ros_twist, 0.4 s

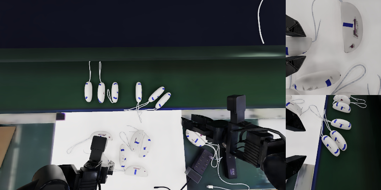R 193 -174 129, 33 47 -82, 20 -88 -43, 52. L 13 173 17, 0 0 -100, -19 -98 0, 41. Camera 165 19 752, 20 -3 -98, -2 -100 2

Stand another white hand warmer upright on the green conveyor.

right_twist: {linear: {x: -0.035, y: 0.079, z: -0.004}, angular: {x: 0.43, y: 0.14, z: 0.16}}
right_gripper: {position: 0.052}
left_twist: {linear: {x: 0.022, y: -0.021, z: 0.126}, angular: {x: -0.04, y: -0.01, z: 0.06}}
left_gripper: {position: 0.030}
